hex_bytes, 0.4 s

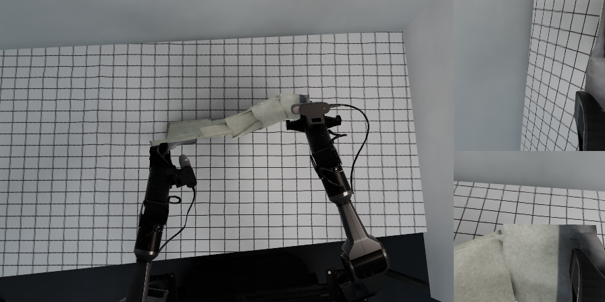R 222 1176 293, -6 64 77, 100 -1 9, 12. L -173 1163 171, 1 61 80, 16 78 -60, 12. Camera 1461, 0 99 14, 100 0 0

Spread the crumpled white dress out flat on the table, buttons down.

7FB805802814803801FFF7FF7FC7FF80180B804FFF
